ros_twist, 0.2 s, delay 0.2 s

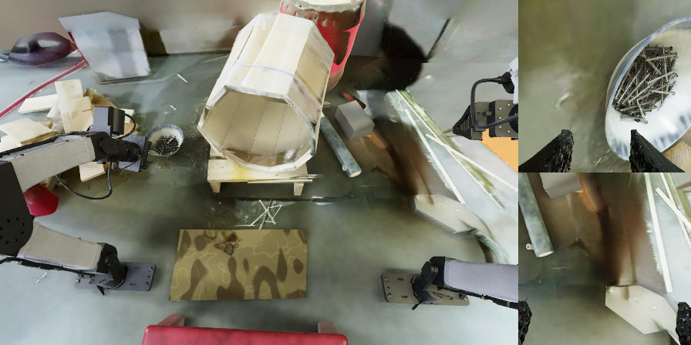R 276 -436 320, 48 2 -88, 1 -100 -2, 94. L 352 381 75, 47 -12 -87, 85 -17 49, 38. Camera -85 4 732, 51 4 -86, 4 -100 -2

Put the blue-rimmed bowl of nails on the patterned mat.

right_twist: {linear: {x: 0.000, y: 0.000, z: 0.000}, angular: {x: 0.00, y: 0.00, z: 0.00}}
right_gripper: {position: 0.094}
left_twist: {linear: {x: 0.029, y: -0.003, z: -0.041}, angular: {x: 0.00, y: 0.01, z: 0.00}}
left_gripper: {position: 0.038}
